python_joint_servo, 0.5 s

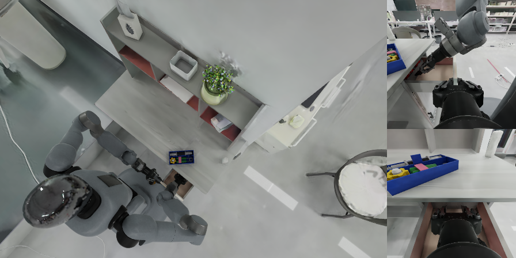R joints -34 47 -84 91 71 34 57, 367 -207 -106, 79 0 -61, 0 -100 -1, 50. L joints 27 -57 86 -87 -35 -12 -1, 190 -122 -68, 1 -87 -50, -100 -1 0, 14. Camera 288 -314 1611, 20 15 -97, 62 -79 0
right.servo_j([-0.585, 0.828, -1.466, 1.588, 1.239, 0.598, 0.988])
right.gripper.move(0.050)
left.servo_j([0.471, -0.994, 1.509, -1.525, -0.618, -0.216, -0.025])
left.gripper.move(0.014)

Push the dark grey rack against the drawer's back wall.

right.servo_j([-0.662, 0.857, -1.365, 1.476, 1.150, 0.627, 0.952])
left.servo_j([0.474, -0.991, 1.513, -1.526, -0.618, -0.225, -0.014])
left.gripper.move(0.000)
